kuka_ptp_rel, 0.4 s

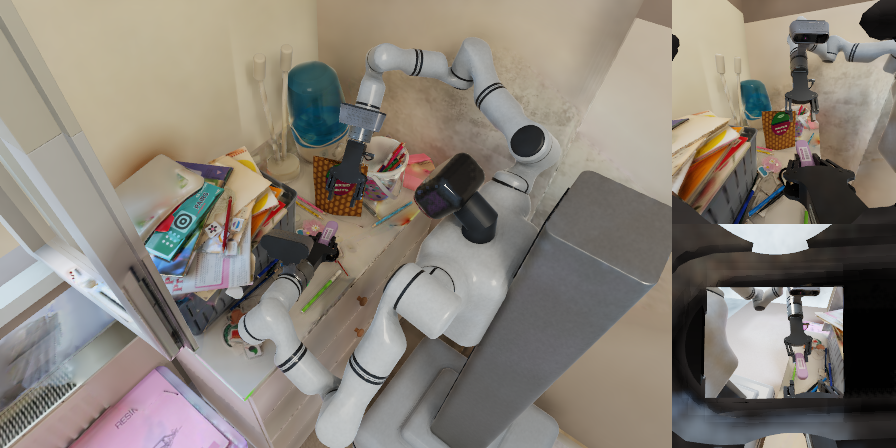R joints 76 65 -124 -70 -49 -80 118, 313 17 228, -18 65 -74, 96 27 0, 50. L joints -5 -94 68 109 75 88 -130, 290 111 179, 28 -87 -41, -95 -31 0, 29. Camera -132 602 1049, 39 -49 -78, -78 -62 0

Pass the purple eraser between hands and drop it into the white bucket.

R: PTP_REL {A1 -0.59, A2 0.72, A3 0.13, A4 0.04, A5 0.10, A6 0.68, A7 -0.86}
R: GRIP(49.9)
L: PTP_REL {A1 -2.09, A2 1.00, A3 0.21, A4 -0.38, A5 -0.96, A6 0.46, A7 -1.11}
L: GRIP(12.9)
